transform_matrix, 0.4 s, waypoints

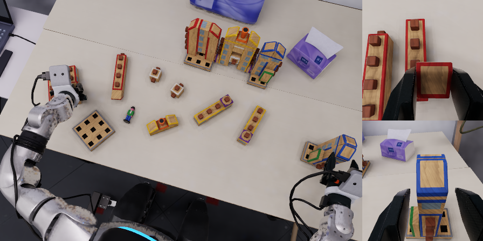R 408 -347 153, 96 3 -28, 3 -100 -1, 48. L 308 421 75, 58 41 -71, 56 -83 -2, 31. Camera 137 -22 857, 26 12 -96, 43 -90 0
right matrix: 0.277 0.031 0.960 0.408 0.003 -1.000 0.031 -0.347 0.961 -0.006 -0.277 0.153; gripper: 0.048
left matrix: 0.594 0.562 0.576 0.308 0.386 -0.827 0.409 0.421 0.706 -0.021 -0.708 0.075; gripper: 0.031

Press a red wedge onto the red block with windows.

right matrix: 0.277 0.032 0.960 0.408 0.003 -0.999 0.032 -0.347 0.961 -0.006 -0.277 0.153; gripper: 0.050
left matrix: 0.573 0.583 0.576 0.296 0.412 -0.813 0.412 0.429 0.708 0.002 -0.706 0.072; gripper: 0.000
